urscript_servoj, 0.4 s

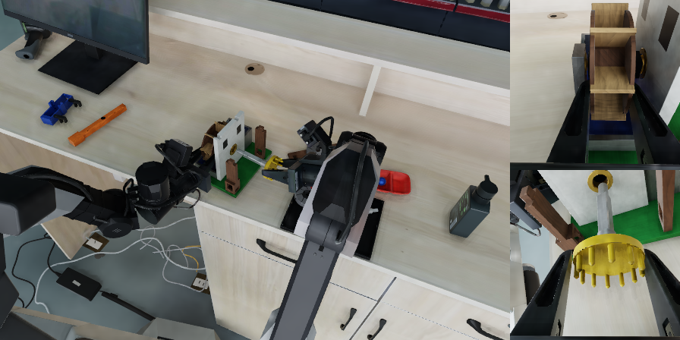R joints -13 124 -86 49 70 -61, 381 -274 69, 24 91 -33, 86 -36 -37, 54. L joints -59 141 -85 -50 38 -2, 397 -126 62, 93 -36 -2, -36 -93 0, 29. Camera -140 -330 704, 62 11 -78, 20 -98 2
servoj([-0.2241, 2.1566, -1.5046, 0.8551, 1.2140, -1.0639]) # right
rq_move(125) # right
servoj([-1.0318, 2.4632, -1.4855, -0.8801, 0.6622, -0.0376]) # left
rq_move(185) # left

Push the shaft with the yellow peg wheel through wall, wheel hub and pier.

servoj([-0.1896, 2.1293, -1.4409, 0.7292, 1.2112, -0.9772]) # right
rq_move(154) # right
servoj([-1.0279, 2.4567, -1.4877, -0.8693, 0.6586, -0.0375]) # left
rq_move(215) # left
